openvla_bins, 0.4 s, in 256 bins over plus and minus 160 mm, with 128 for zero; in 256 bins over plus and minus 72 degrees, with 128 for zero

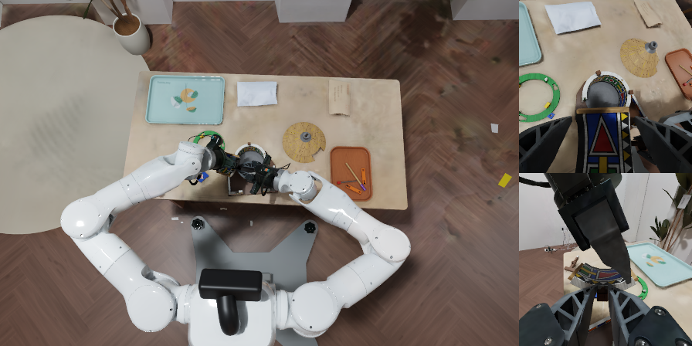R -68 -14 1226, -86 -24 45, 38 -89 23, 12. L -111 -55 1231, 41 -8 91, 87 32 -36, 70. Camera 1398, -1 -26 -97

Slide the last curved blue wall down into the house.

125 120 126 129 150 117 0 103 138 115 127 124 125 228
